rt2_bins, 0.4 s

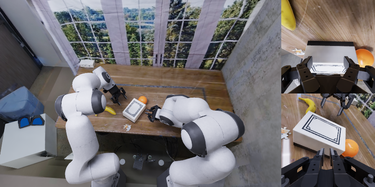R 434 -14 115, 46 68 -57, 88 -29 37, 13. L 528 194 100, -36 -57 -74, 86 -51 -3, 67. Camera -91 20 1156, 55 3 -83, 6 -100 1

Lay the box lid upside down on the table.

0 122 132 125 142 143 101 215 128 128 128 127 128 128 54
